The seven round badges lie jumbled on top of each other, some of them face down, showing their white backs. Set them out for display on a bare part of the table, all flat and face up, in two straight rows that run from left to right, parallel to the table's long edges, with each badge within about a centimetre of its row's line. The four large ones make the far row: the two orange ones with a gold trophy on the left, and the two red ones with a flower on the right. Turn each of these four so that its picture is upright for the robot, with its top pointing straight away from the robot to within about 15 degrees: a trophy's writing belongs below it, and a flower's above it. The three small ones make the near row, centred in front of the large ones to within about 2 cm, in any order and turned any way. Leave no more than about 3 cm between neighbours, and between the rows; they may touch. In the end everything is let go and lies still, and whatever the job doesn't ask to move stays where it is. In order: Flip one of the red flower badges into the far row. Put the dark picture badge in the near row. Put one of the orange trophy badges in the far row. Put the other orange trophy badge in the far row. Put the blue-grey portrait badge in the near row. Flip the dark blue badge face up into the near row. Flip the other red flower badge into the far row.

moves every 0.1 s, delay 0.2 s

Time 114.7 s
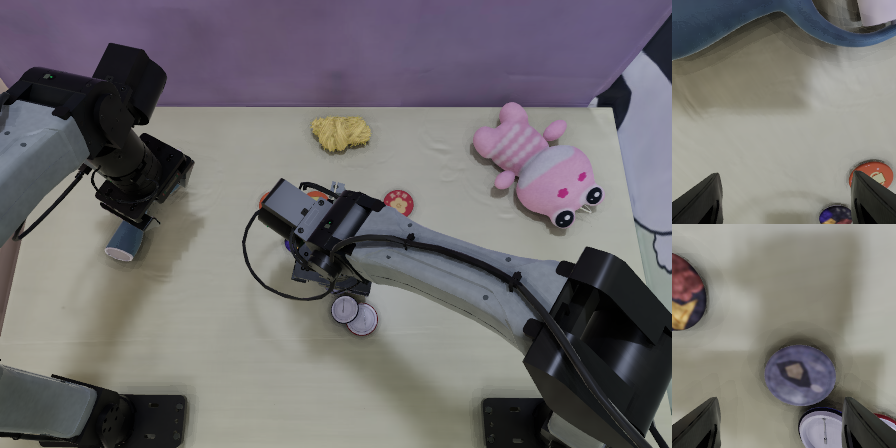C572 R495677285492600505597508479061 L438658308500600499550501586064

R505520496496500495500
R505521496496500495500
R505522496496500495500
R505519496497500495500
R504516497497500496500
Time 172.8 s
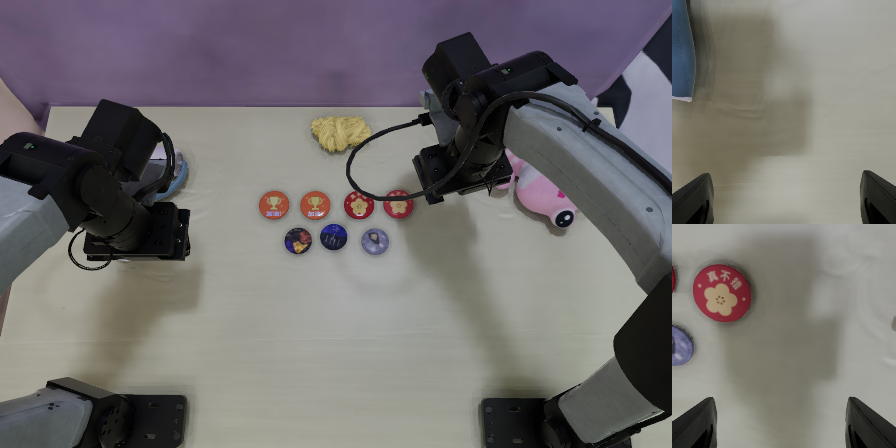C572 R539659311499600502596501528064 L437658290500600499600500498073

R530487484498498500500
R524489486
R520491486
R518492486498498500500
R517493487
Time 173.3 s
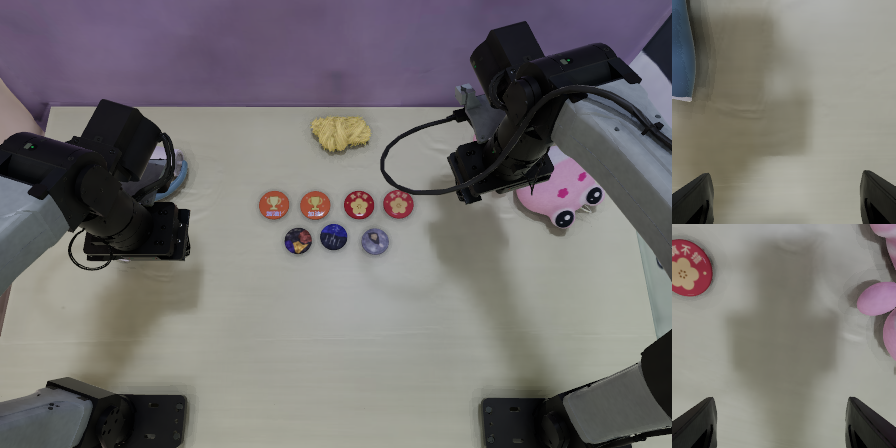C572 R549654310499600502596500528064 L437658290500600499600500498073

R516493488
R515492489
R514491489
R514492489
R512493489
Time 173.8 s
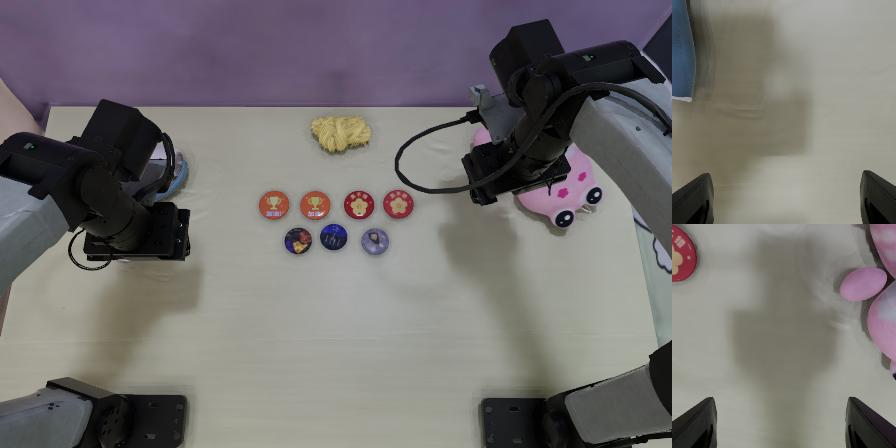C572 R553653308500600500596500529064 L437658290500600499600500498073

R510494489
R508495489
R507496490
R507496490
R507496490
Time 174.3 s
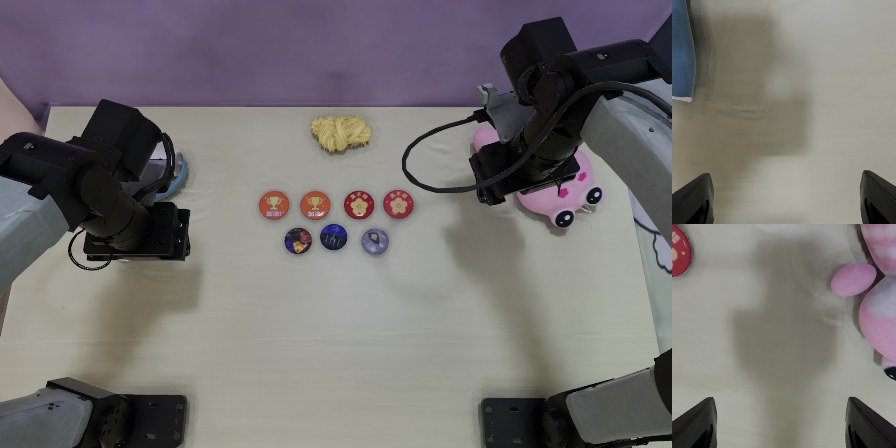C572 R555652308499600501595500530064 L437658290500600499600500498073

R505497492
R503500494
R501501496
R500501498
hold
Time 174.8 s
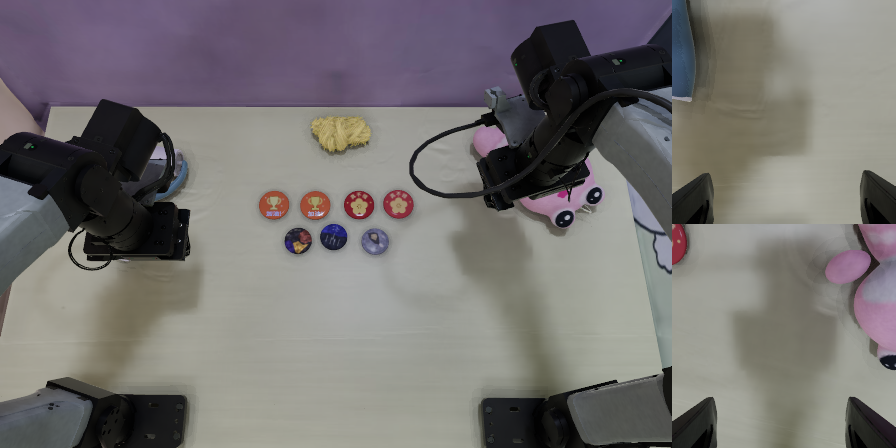C572 R556650306499600501595500530064 L437658290500600499600500498073

hold
hold
hold
hold
hold
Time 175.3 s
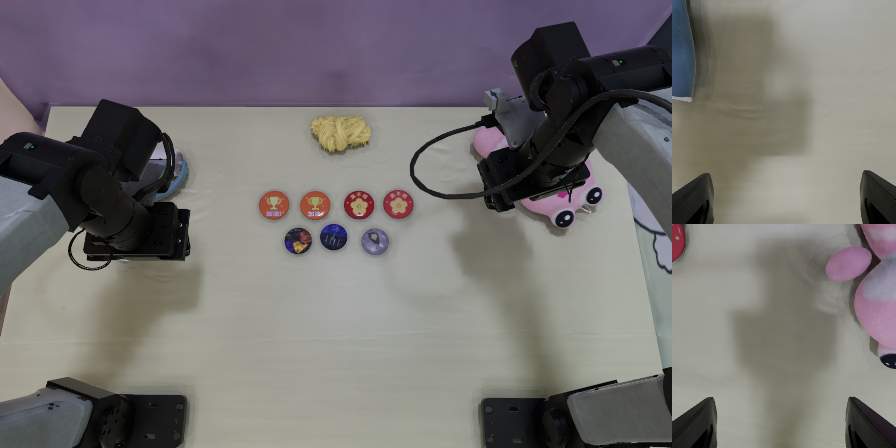C572 R557651306500600500595500530064 L437658290500600499600500498073

hold
hold
hold
hold
hold
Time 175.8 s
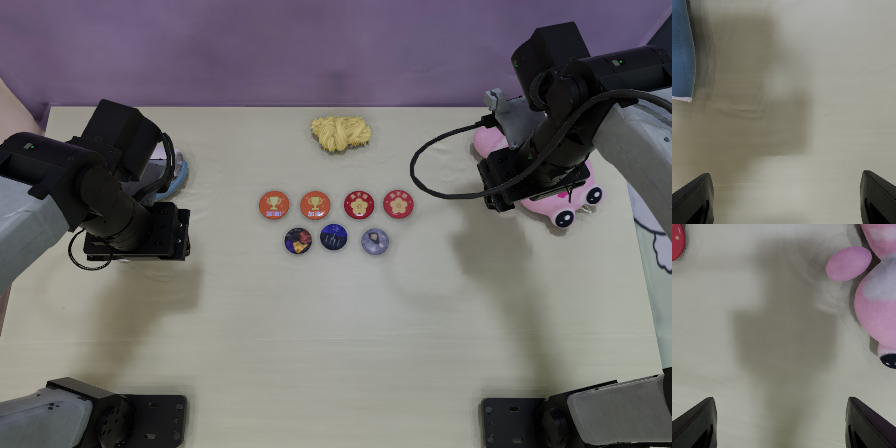C572 R557651306500600500595500530064 L437658290500600499600500498073

hold
hold
hold
hold
hold
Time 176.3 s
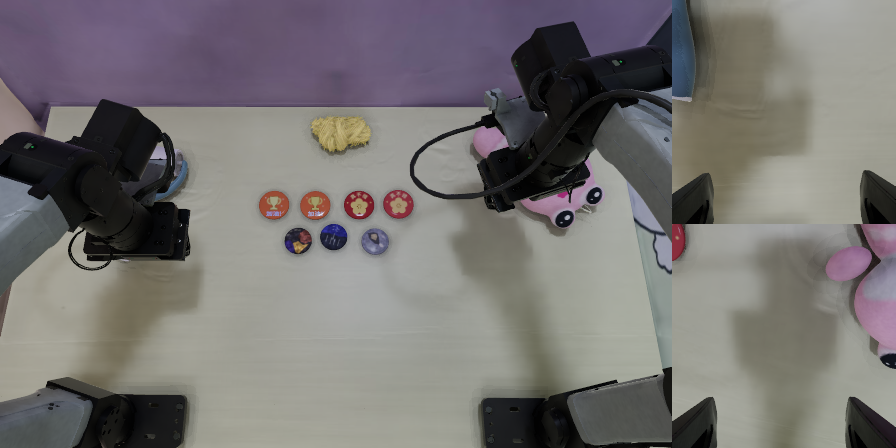C572 R557651306500600500595500530064 L437658290500600499600500498073

done
